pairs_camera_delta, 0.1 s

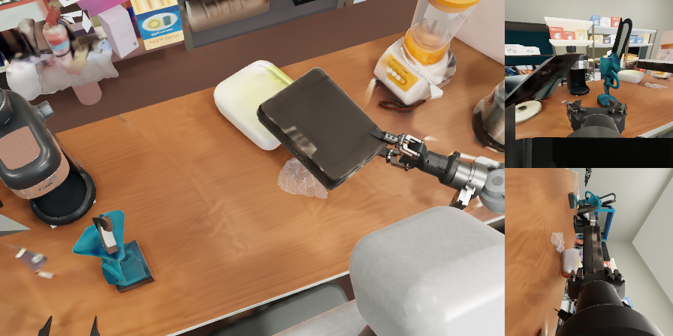R 262 -64 1136, -92 -37 12, 2 -36 -93, 59. L -357 301 1017, 0 -75 67, 100 0 1, 89. Camera 1172, 0 -42 -91

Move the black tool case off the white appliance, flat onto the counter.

R: position x=+19 y=+33 z=-3 rotation rx=-1.2 ry=-0.1 rz=+1.0 grip=-40
